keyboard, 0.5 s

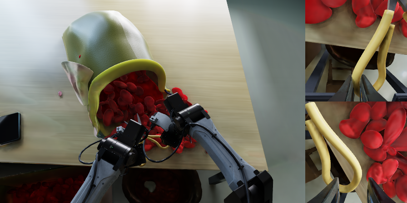R 62 747 238, -30 95 -1, 50 16 85, 35. L -59 731 160, 14 98 15, 97 -17 16, 11. Camera 916, 1 88 48, 100 -1 0

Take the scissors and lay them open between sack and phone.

R> d64 f20 s14 e10 l1 x1 L> a19 r3 w3 q8 l2 x11
